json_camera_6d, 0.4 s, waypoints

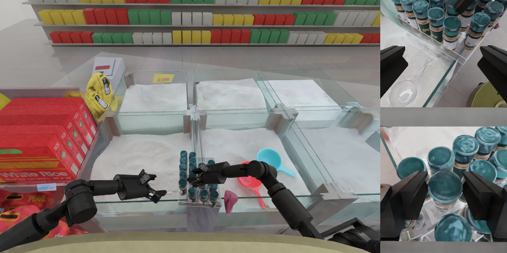R 12 236 867, -62 27 73, 48 -61 63, 39. L -131 253 782, 56 22 80, 59 57 -58, 76. Base. Camera 901, 1 -71 -70
{"right": {"position": [0.012, 0.236, 0.867], "rotation": [-0.614, -0.750, -0.248, 0.484, -0.605, 0.632], "gripper": 0.039}, "left": {"position": [-0.131, 0.253, 0.782], "rotation": [0.581, -0.792, -0.188, 0.587, 0.568, -0.576], "gripper": 0.076}, "base": [0.000, 0.000, 0.000]}

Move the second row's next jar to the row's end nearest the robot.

{"right": {"position": [0.011, 0.240, 0.877], "rotation": [-0.609, -0.754, -0.246, 0.491, -0.602, 0.630], "gripper": 0.052}, "left": {"position": [-0.131, 0.253, 0.782], "rotation": [0.581, -0.792, -0.190, 0.585, 0.568, -0.579], "gripper": 0.078}, "base": [0.000, 0.000, 0.000]}
